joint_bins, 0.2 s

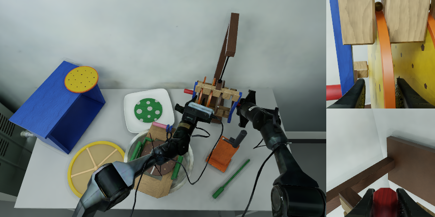R joints -5 96 -68 16 21 84, 469 -307 187, 72 4 -69, -68 21 -70, 17. L joints -51 126 -93 -46 -36 38, 465 -136 225, 90 -42 -7, -42 -91 -1, 25. Camera -2 -11 944, 51 2 -86, 0 -100 -2

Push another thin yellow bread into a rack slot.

128 128 128 128 128 128 0 125 122 140 130 122 123 66
